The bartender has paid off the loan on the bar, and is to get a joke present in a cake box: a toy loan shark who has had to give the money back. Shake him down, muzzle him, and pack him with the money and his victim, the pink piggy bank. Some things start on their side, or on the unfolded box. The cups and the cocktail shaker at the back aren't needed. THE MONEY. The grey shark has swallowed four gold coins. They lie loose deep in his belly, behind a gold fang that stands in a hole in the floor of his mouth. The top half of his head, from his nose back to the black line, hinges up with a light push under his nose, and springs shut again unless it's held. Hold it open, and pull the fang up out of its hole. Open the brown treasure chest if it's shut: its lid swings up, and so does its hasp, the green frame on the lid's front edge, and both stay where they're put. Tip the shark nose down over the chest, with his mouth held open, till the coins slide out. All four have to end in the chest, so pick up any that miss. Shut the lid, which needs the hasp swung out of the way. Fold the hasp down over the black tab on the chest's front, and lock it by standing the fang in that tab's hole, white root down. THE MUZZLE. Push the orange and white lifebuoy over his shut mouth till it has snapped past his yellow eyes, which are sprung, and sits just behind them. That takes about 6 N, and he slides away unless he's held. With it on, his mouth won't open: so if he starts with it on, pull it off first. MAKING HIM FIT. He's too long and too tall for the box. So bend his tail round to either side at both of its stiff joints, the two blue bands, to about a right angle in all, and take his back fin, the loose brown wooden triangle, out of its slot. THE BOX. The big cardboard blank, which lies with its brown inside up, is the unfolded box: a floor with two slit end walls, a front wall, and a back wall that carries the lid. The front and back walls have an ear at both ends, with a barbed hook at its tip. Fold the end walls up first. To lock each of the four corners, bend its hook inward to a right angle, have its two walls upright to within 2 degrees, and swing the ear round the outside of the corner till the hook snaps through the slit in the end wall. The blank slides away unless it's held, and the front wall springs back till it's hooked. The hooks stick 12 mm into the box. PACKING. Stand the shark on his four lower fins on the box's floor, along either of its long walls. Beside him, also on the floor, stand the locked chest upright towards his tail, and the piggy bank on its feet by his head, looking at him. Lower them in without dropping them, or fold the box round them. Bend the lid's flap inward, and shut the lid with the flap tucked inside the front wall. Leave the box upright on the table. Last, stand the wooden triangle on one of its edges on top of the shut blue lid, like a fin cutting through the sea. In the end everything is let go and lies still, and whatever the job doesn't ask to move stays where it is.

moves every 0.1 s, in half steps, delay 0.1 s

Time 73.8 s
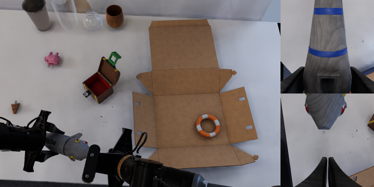C564 R479674286460584536521470593001 L441687299546587516524471593053

R468486495502498510500
R468486495500498510500
R472486495500498510500
R480486495500498508500
R484486495500498508500
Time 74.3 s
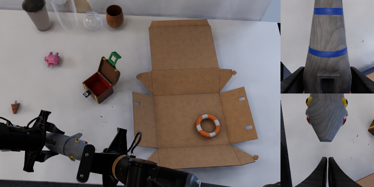C564 R476674286459583537522470593001 L441687299546587516524471593053

R486486495500498506500
R486486495500498506500
R486486495500498506500
R486486495
R488486495
R488486495
R488488495
R488486495
R488488495
R488488495
R488486495
R488486495
R488488495
R488486495
R488486495
R488486495
R488488495
R488488495
R490488496
R490490496
R490490496
R490490496
R490490496
R490490496
R492492496
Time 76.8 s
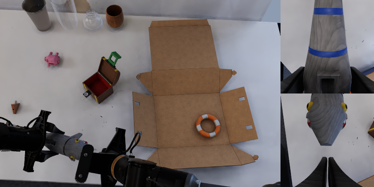C564 R475673286457583537522470593001 L441687299546587516524471593053

R496496496
hold
hold
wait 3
R484512507500500500496
R471524513
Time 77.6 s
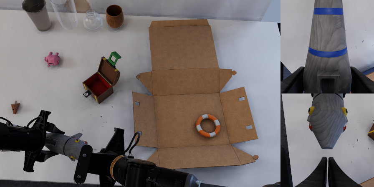C564 R474673286456582537522470593001 L441687299546587516524471593053

R457520516
R453510516
R453494514
R456486512
R464484510
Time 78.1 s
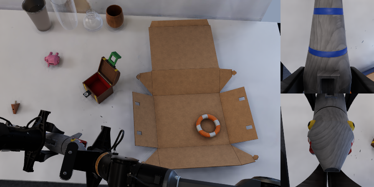C564 R464675288455581536522471593000 L441687299546587516523471593053

R470484509
R472494511
R477504513
R485510513
R494510508
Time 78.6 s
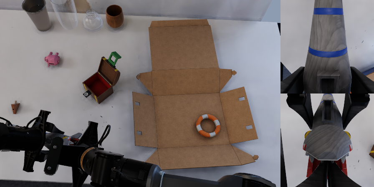C564 R456673290455581536522471593000 L441687299546588516523471593053

R502506506
R504502506
R506500506
R506502506
R506502506
R506502506500502498522
R506502506500502498522
R506502506500502498514
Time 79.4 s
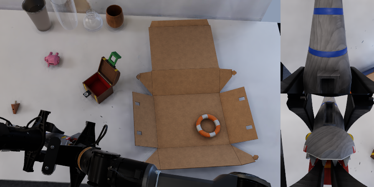C564 R455674290455581536522471593014 L441687299546588516523471593053

R506502506
R506502506
R506502506
R506502504
R506502502
